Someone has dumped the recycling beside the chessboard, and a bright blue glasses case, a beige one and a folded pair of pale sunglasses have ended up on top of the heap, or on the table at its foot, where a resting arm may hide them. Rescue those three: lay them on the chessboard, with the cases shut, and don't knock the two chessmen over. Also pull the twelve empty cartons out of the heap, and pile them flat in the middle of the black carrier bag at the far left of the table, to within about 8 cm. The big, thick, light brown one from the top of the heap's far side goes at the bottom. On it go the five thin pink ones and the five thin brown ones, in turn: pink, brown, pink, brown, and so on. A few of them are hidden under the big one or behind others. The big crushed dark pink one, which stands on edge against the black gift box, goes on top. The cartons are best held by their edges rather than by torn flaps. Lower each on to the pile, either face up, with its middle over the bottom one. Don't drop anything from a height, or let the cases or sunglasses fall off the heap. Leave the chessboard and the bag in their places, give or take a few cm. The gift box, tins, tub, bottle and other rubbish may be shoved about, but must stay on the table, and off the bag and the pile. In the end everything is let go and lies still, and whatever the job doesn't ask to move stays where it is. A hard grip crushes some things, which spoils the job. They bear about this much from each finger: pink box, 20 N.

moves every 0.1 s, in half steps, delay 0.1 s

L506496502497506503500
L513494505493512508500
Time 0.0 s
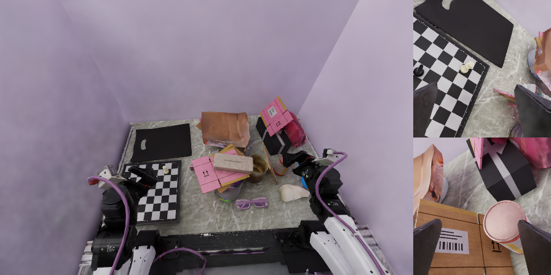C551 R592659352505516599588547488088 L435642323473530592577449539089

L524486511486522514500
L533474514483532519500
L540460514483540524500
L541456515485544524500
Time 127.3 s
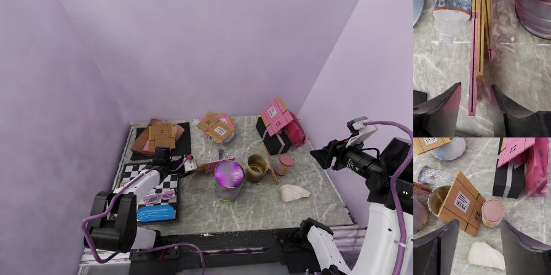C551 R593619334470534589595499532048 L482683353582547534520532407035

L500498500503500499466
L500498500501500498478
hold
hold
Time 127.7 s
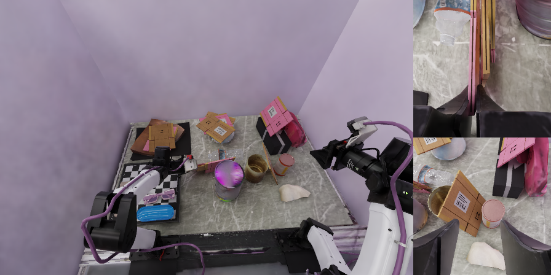C551 R593619334470534589595499532048 L482683353582547534520533408005

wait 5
L503486499
L503472499
L503450499
L502428501
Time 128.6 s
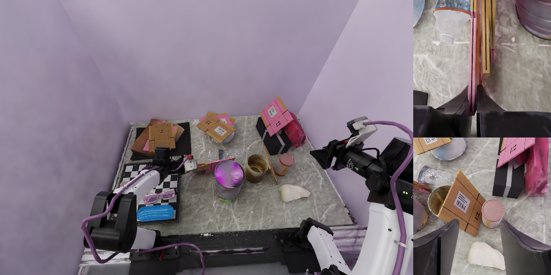C551 R593619334470534589595499532048 L482682353582547534520532407005

L501398503
L501382504
L492382499502502501496
L486390493
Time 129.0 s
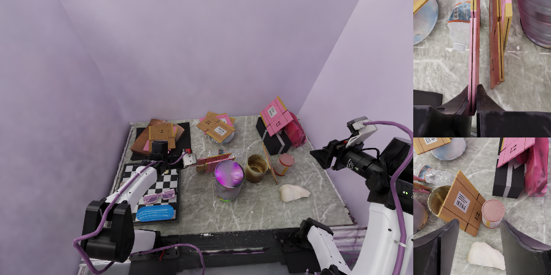C551 R593619334470534589595499532048 L482668355582545535520535408005

L459416490502500505496
L432436489508498507496
L417454488514496509496
L413460493523498514496
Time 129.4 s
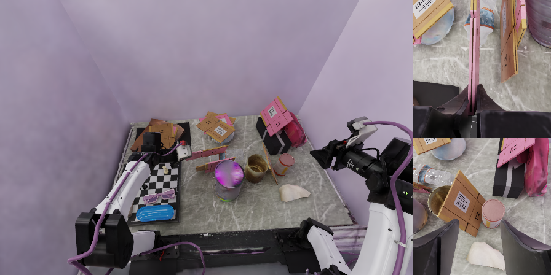C551 R593619334470534589595499532048 L473659355579547539523537410005

L418460498532500518496
L434460502532502518496
L435462511539500522496
L434464519542498525496
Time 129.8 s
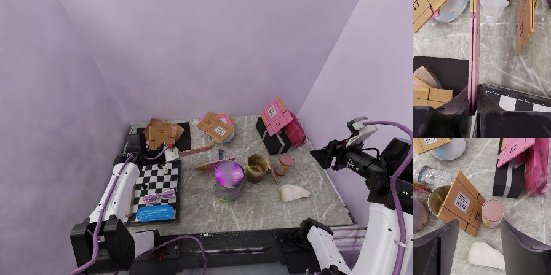C551 R593619334470534589595499532048 L461657356574548547523548415005

L429470532547494529496
L424480541549490534496
L424494552548488538496
L424502560547486542496
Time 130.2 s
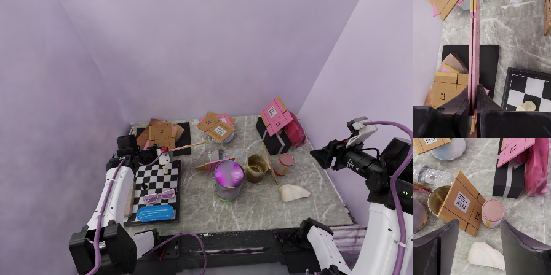C551 R593619334470534589595499532048 L452655360567546559519566427005

L420500569548482545496
L420502576547480546496
L417506583547478548496
L414508588544476550496
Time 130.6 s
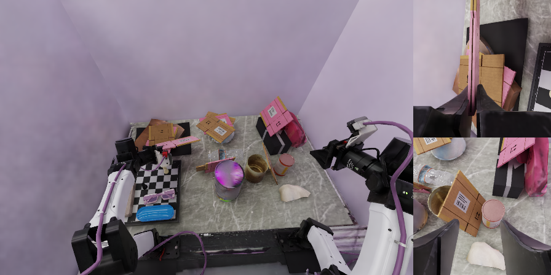C551 R593619334470534589595499532048 L444657368555544571511581442005

L410508591544474550496
L408504591543474551496
L407502590543472553496
L407500590543470553496
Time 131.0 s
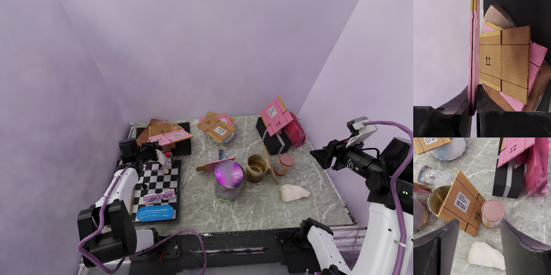C551 R593619334470534589595499532048 L435663379540541582499589455005

L425490567534476542496
L430490560532476541496
L433488557530478540496
L443488546526480535496
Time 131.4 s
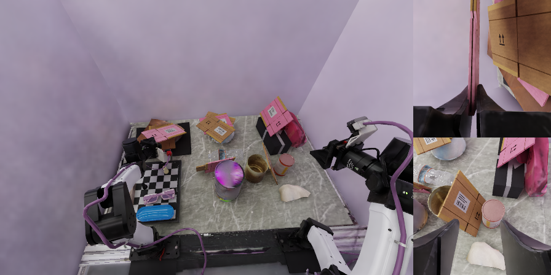C551 R593619334470534589595499532048 L427665388527536589487593466005

L453510536518484528496
L463510525517486523496
L471506522515488518496
L476516515512490515496
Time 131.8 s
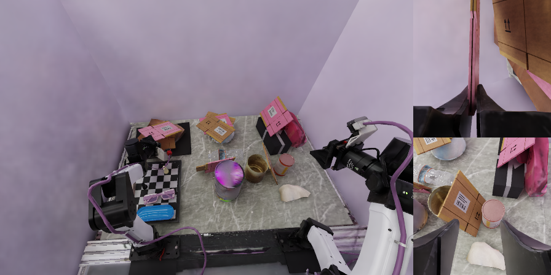C551 R593619334470534589595499532048 L423670392520534592481593469005

L479512512511492512496
L480508508511492510496
L483510507509492510496
L485502507507494509496
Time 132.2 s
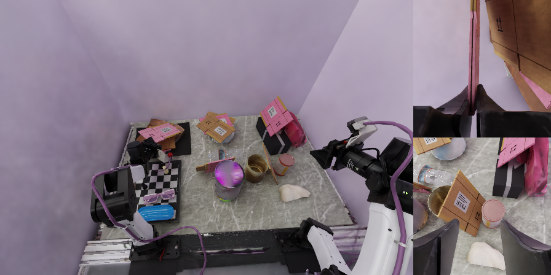C551 R593619334470534589595499532048 L422674392519533592480593470005

L485500507507494509496
L485502507507494509496
L485506507506494508496
L485514505504494508496
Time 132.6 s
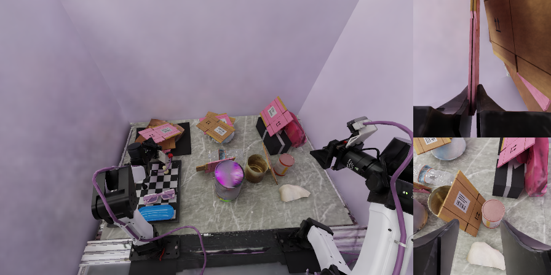C551 R593619334470534589595499532048 L422676393519532593479594472005

L485508505504494508496
L486500504506494508496
L486494504506494508496
L486494504506494508496
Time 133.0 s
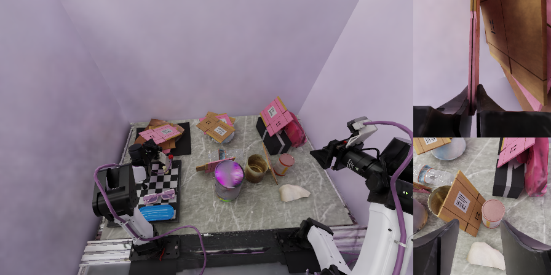C551 R593619334470534589595499532048 L422677393519532593479594472005

L485494505504494508496
L485496505504494508496
L488496504502494505496
L490496503502496505496
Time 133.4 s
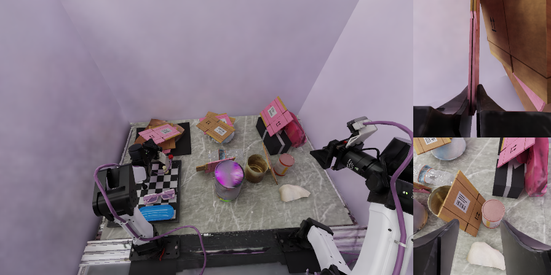C551 R593619334470534589595499532048 L421677393517532593478593472005

L493496502
L495496502
hold
hold
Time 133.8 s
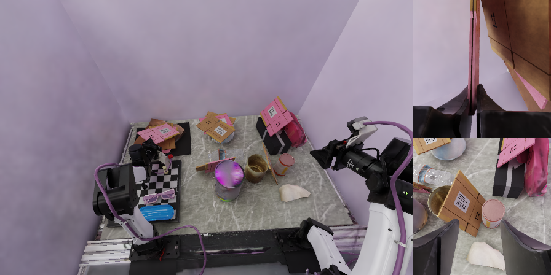C551 R593619334470534589595499532048 L420677393515532594476593472005

hold
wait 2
L499496502501500498536
L499498502501500498536
L499498502501500498531
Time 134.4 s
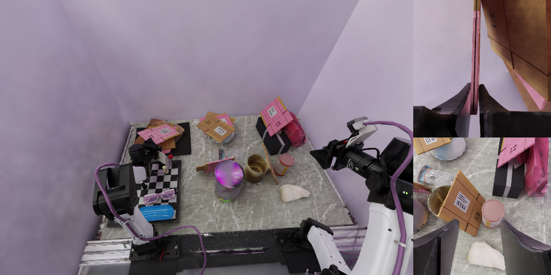C551 R593619334470534589595499532048 L420677393515532594476593472038

hold
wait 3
L501506503493498495500
L501514504488496492500
L502528507475492487500
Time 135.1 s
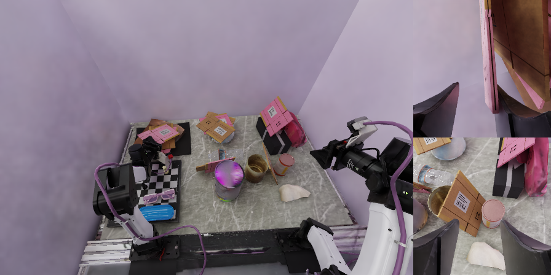C551 R593619334470534589595499532048 L420677393515532594477593472040

L501542509464490483500
L503552499456488480500
L503560486454488480500
L504550453459490483500
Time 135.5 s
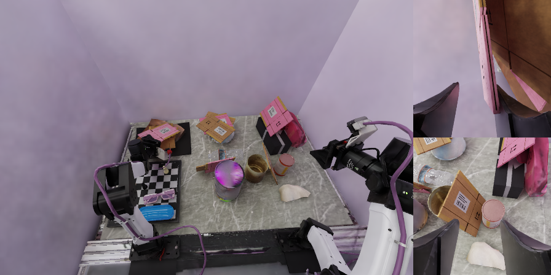C551 R593619334470534589595499532048 L418679396513541590486591461040

L504532429467494486500
L502494416477496492500
L505460408487498495500
L521442404489502490500
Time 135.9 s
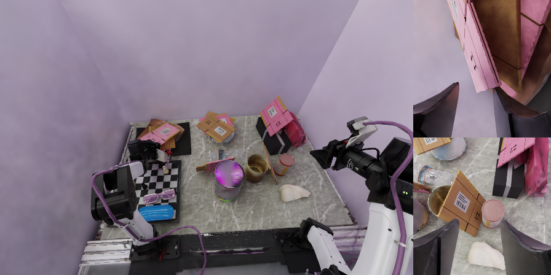C551 R593619334470534589595499532048 L417679388512550586491587451040

L544444401487508483500
L570474399480514474500
L584500400475518468500
L590526400470520464500
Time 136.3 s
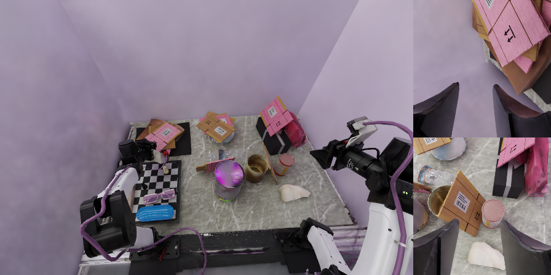C551 R593619334470534589595499532048 L422665377517547587494588453040

L575542420471516468500
L577540421471516468500
L584532419472518467500
L590528415472520465500
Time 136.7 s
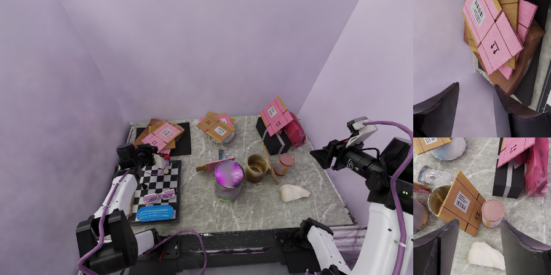C551 R593619334470534589595499532048 L429666369527551582502585447040

L597524411470522460500
L600528410466524458500
L589536421467520463500
L596540421463522459500
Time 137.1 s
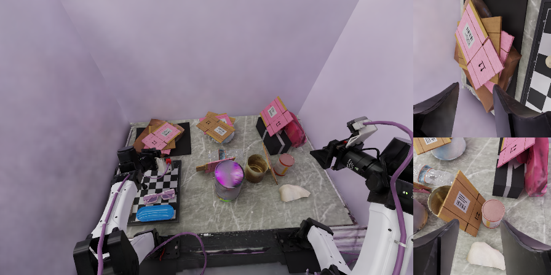C551 R593619334470534589595499532048 L439664361540551576510580441040

L599540423460522456500
L611548427457526453500
L616550431453526452500
L618554442451526453500
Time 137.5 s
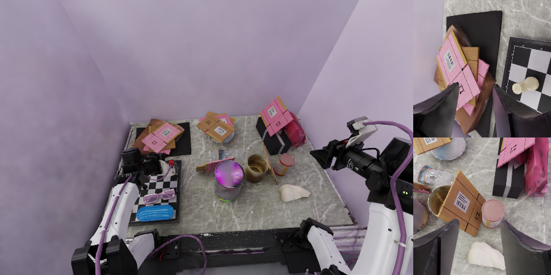C551 R593619334470534589595499532048 L451665355556551566516571431040

L617560450448524454500
L589554457455518465500
L582544467462516470500
L573532475469514474500
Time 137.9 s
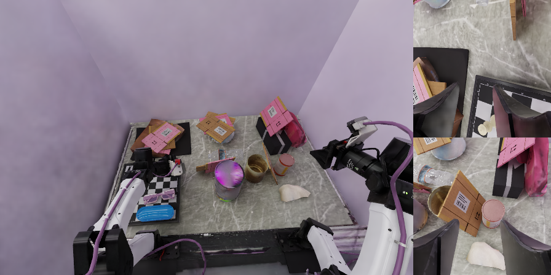C551 R593619334470534589595499532048 L465672352569552550520554418040

L575532480471514475500
L567526479474514478500
L557516482479512480500
L548510483483510483500
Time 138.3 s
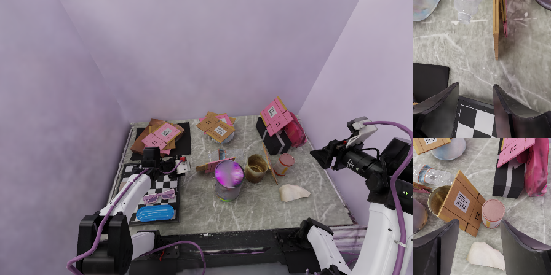C551 R593619334470534589595499532048 L472676352575551542521542412040

L544508484486510486500
L541506485488510487500
L537504486487510489500
L535504485489510490500
